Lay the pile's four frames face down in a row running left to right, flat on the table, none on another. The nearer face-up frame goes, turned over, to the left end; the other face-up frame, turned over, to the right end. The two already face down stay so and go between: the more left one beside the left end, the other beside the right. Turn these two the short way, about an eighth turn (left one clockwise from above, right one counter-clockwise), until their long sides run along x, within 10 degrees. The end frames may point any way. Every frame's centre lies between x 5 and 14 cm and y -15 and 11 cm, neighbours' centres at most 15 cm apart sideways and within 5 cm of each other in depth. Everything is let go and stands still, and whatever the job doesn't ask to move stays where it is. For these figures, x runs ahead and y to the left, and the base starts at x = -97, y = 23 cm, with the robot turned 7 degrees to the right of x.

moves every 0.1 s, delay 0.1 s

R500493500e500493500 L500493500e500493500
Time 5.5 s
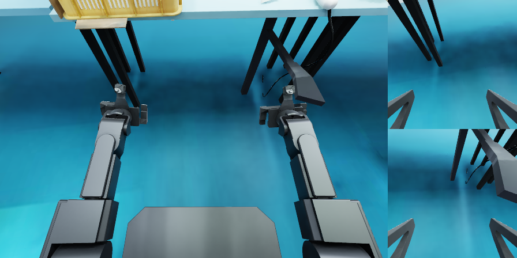C560 R579631346510554584599485498100e583607229 L442628347491551586599515501099e436607229

R499487499e499486499 L499485500e500486500
R499481498e499479499 L499479500e500479500
R499475499e499474499 L499473500e500473500
R499471499e499469499 L500469500e500469500
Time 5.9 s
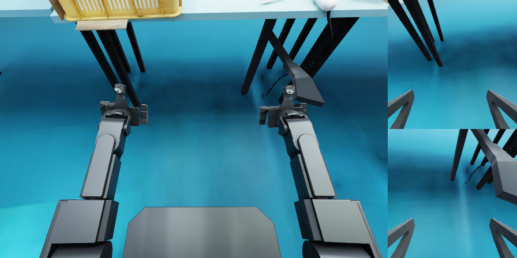C560 R579630346510554584599485498100e583606229 L442627347491551586599515501099e436606229

R499467498e499465499 L499465500e500465500
R499463499e499462499 L500461501e500461500
R499459500e499458499 L500457501e500457500
R500458500e499454499 L499456501e500453500
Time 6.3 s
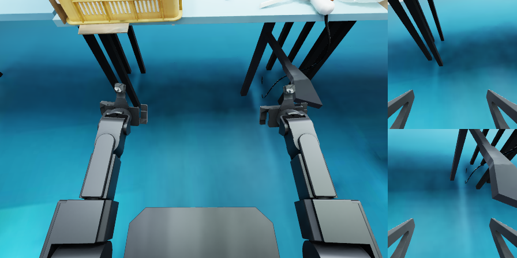C559 R574628350510555583599485498100e578605233 L438625351491552585599515501099e431605233

R500458500e499450499 L498456501e501450499
R499458501e497446499 L498456502e502446499
R497458501e496443499 L499456502e503442499
R496457501e494439499 L499455502e504439499
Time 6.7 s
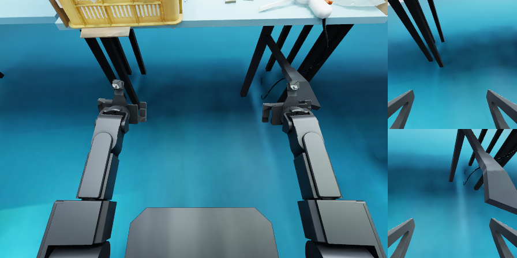C559 R575624349511556582599485497100e580604232 L438621349491552585599515501099e431604232

R496456502e493435499 L499454503e506435499
R497463502e492439498 L499460504e507438499
R497471501e491442497 L500467504e507442499
R497471500e491438497 L499466503e507438498
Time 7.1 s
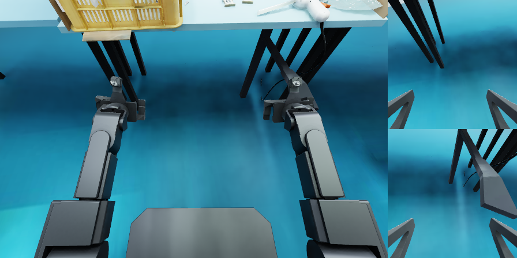C560 R577623347511555583599485496100e581606230 L441621349492551585599515500099e431606232

R497474499e491441497 L499470502e508441498
R497470499e491437497 L498466502e508437498
R497474499e491440497 L498469502e508440498
R497469500e491436497 L498464502e508436498
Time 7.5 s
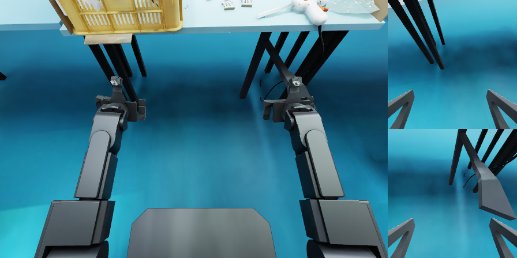C560 R578621347512555583599485496100e582605231 L442619350492552585599515499099e432605233

R497472499e491439497 L498467502e508439498
R497475500e491442497 L498470503e508442498
R497471500e491438497 L498467503e508438498
R497474499e491441497 L498471502e508441498
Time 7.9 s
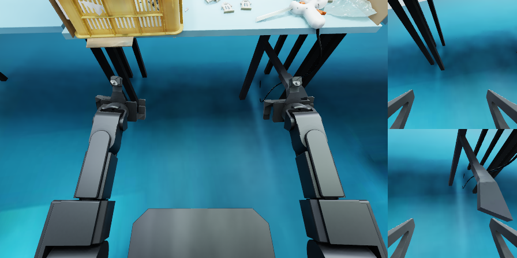C560 R578624348511554583599485496100e582607231 L441622350492551586599515500099e431608233

R497470499e490437496 L498466502e508437498
R497474499e491440497 L498470502e508440498
R497469500e491436497 L498465502e508436498
R497472499e491439497 L498468502e508439498
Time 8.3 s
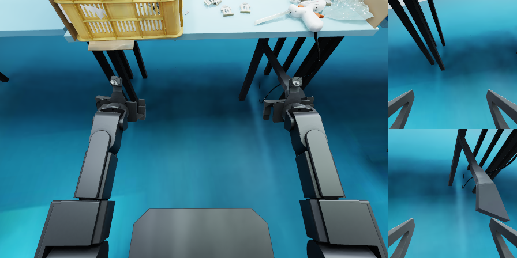C560 R573616350511555583599485497100e578599234 L437614351492552585599515501099e428599234

R497475500e490442497 L498471503e508442498
R497471500e490438497 L498467503e508438498
R498474499e490441497 L498471502e508441498
R498470499e490437496 L498466502e507437498
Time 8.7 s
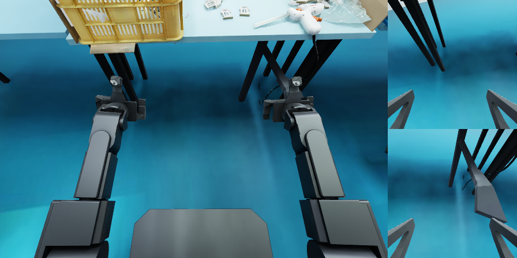C561 R571625351510554583599485498100e577608234 L435623351491551585599515501099e427609233

R498474499e490440496 L498470502e508440498
R498469500e490436497 L498466502e508436498
R498473499e490439496 L498469502e508439498
R498475500e490442496 L498471502e508442498
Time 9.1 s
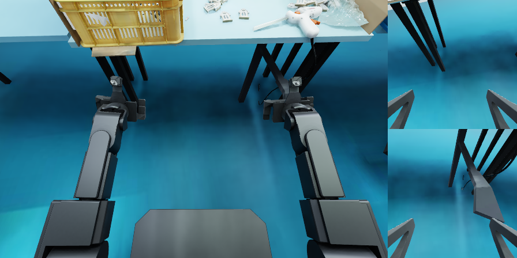C560 R576621349511555583599485497100e581604233 L439619350492552585599515501099e431604233

R498471499e490438496 L498467502e508438498
R498474499e490441496 L498471502e508441498
R498470499e490437496 L498467502e508437498
R498474499e490440496 L498470502e508440498
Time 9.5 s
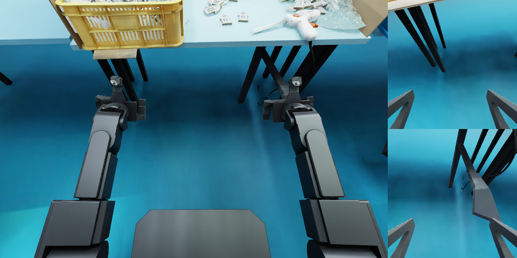C560 R576623348510555583599485498100e582607232 L439621349491552585599515501099e431607232

R498469500e490436496 L498466502e508436498
R498473499e490439496 L498469502e508439498
R498475500e490442496 L498471502e508442498
R498471500e490438496 L498468502e508438498
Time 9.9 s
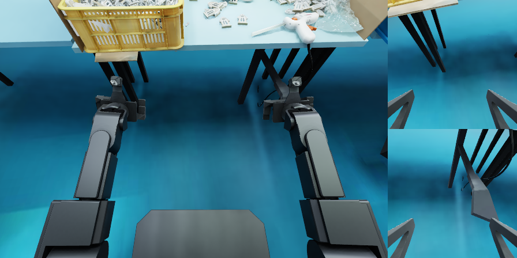C560 R578619350511554583599485497100e583603234 L441617352492551585599515500099e432603235

R498474499e490441496 L498471502e508441498
R498470499e490437496 L498467502e508437498
R498474499e490440497 L498470502e508440498
R498469500e490436497 L498466502e508436498
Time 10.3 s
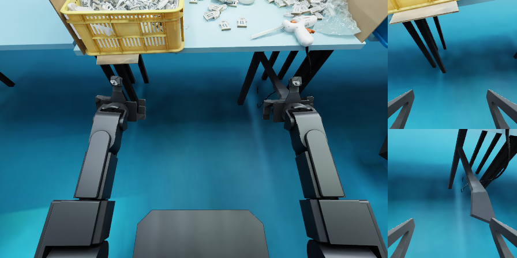C560 R577621351509555583599485500100e585605235 L441619349490552585599515503099e434605232

R498473499e490439497 L498469502e508439498
R498475500e490442496 L498471502e508442498
R498471500e490438497 L498467502e508438498
R498474499e490441497 L498471502e508441498
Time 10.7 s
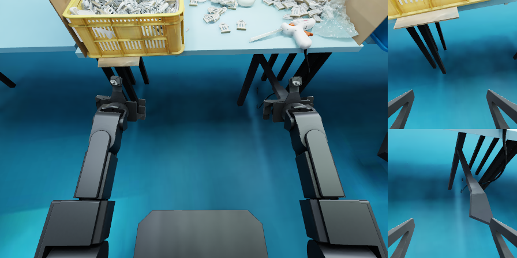C559 R576621352510554583599485498100e582604235 L439619352491551585599515501099e431605235

R498470499e490437496 L498467502e508437498
R498474499e490440496 L498470502e508440498
R498469500e490436496 L498466502e508436498
R498473499e490439496 L498469502e508439498
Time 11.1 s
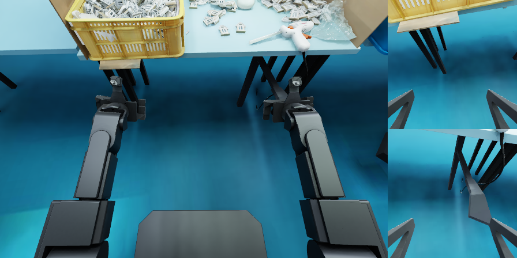C560 R575626349512555583599485496100e578609233 L438624352493552585599515499099e428610235

R498475500e490442496 L498471502e508442498
R498471500e490438496 L498467502e508438498
R498474499e490441496 L498471502e508441498
R498470499e490437496 L498467502e508437498
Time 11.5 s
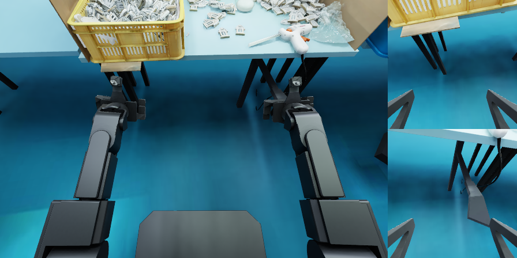C560 R577622348511555583599485497100e582605231 L441620349492552585599515500099e432606232

R498474499e490440496 L498470502e508440498
R498469500e490436496 L498466502e508436498
R498473499e490439496 L498469502e508439498
R498475500e490442496 L498471502e508442498
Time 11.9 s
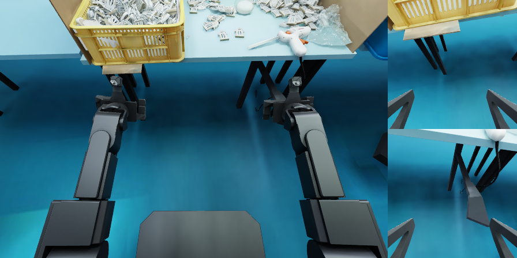C560 R578627348509555583599485499100e585610231 L442625347491552585599515502099e434610230

R498471500e490438496 L498467502e508438498
R498474499e490441497 L498471502e508441498
R498470499e490437496 L498467502e508437498
R498474499e490440496 L498470502e508440498
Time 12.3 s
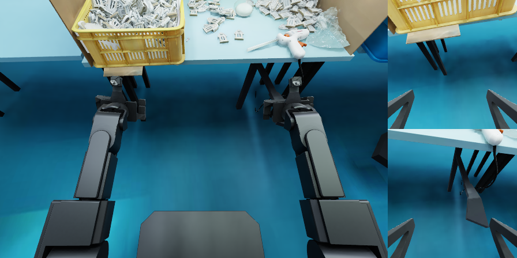C560 R576621349510555583599485498100e582605232 L439619349491552585599515502099e432605231

R498470500e490436497 L498466502e508436498
R498473499e490439496 L498469502e508439498
R498475500e490442496 L498471502e508442498
R498472499e490438496 L498467502e508438498
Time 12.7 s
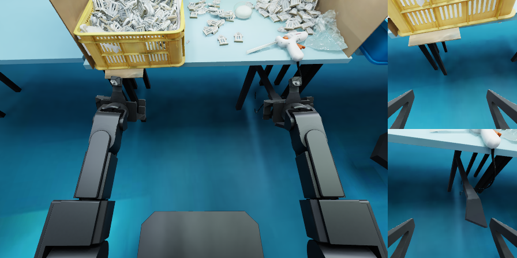C560 R578618349511554583599485497100e583602232 L442616350492551585599515500099e433602233

R498474499e490441496 L498471502e508441498
R498470499e490437497 L498467502e508437498
R498474499e490440497 L498470502e508440498
R498470500e490436496 L498466502e508436498
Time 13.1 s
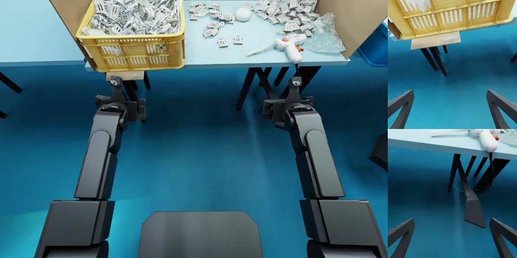C560 R579622350510555583599485498100e585605233 L442619350491552585599515501099e434605232

R498473499e490439496 L498469502e508439498
R498475500e490442496 L498471503e508442498
R498471500e490438497 L498467502e508438498
R498474499e490441496 L498471502e508441498
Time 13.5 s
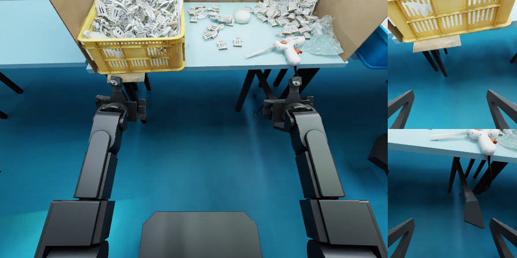C559 R577620348510554583599485498100e583604231 L441618348491551585599515501099e432604231

R498470499e490437496 L498466502e508437498
R498474499e490440496 L498470502e508440498
R498469500e490436496 L498465502e508436498
R498473499e490439496 L498469502e508439498
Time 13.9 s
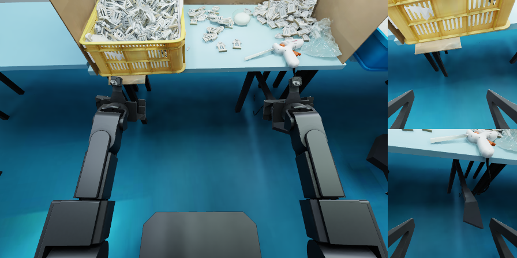C560 R576621348511555583599485497100e582605231 L440619349492552585599515500099e431605232

R498475500e490442496 L498471503e508442498
R498471500e490438497 L498467502e508438498
R498474499e490441497 L498471502e508441498
R498470499e490437496 L498467502e508437498
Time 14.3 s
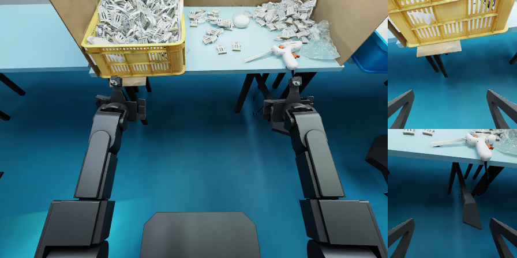C559 R575620351511555583599485497100e581603234 L439617352492551585599515500099e430603235

R498474499e490440496 L498470502e508440498
R498470500e490436496 L498466502e508436498
R498473499e490439496 L498469502e508439498
R498475500e490442496 L498472502e508442498
